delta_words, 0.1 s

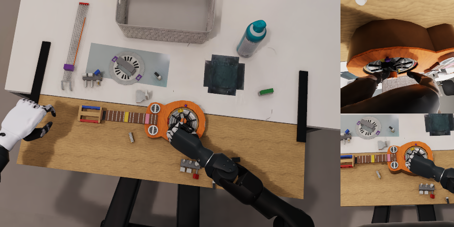R 36 973 160, -5 69 72, -99 -13 5, 31, tips -16 93 168, -16 147 178, -33 104 137, -39 104 115, -53 104 115. L -345 863 158, 52 85 -3, 45 -25 85, 21, tips 42 109 147, 41 159 145, 50 116 106, 63 116 91, 86 113 82. Camera 1038, 0 98 20, 100 0 0

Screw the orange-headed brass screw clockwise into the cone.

R right 1 up 5 tipaway 0 open 5t500501500i500500500 L right 0 tipaway 0 open 1t500500500l500500500
